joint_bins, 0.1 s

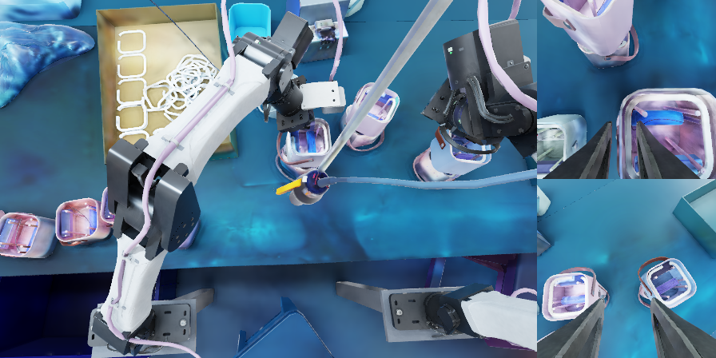R joints 17 87 80 -58 32 47, 358 -292 242, 49 -40 -77, -60 -80 3, 44. L joints -34 137 127 -62 27 51, 399 -53 129, -2 -53 -85, -100 0 3, 23. Camera 105 60 691, 29 -3 -96, -4 -100 2

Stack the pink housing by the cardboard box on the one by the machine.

128 128 128 128 128 128 127 128 129 132 124 128 128 68
